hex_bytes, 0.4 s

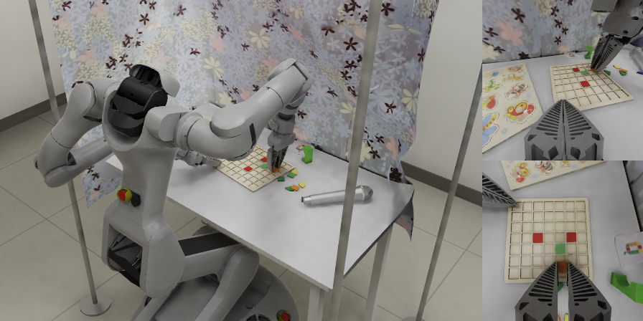R 122 1209 1730, -12 99 12, 75 0 67, 22. L -86 1215 1760, 67 61 42, 53 0 -85, 0. Camera 1234, 0 56 83, 100 0 0

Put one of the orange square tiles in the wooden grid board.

A4673C7DF7ED7FB7F0D77800800800800800800FFF
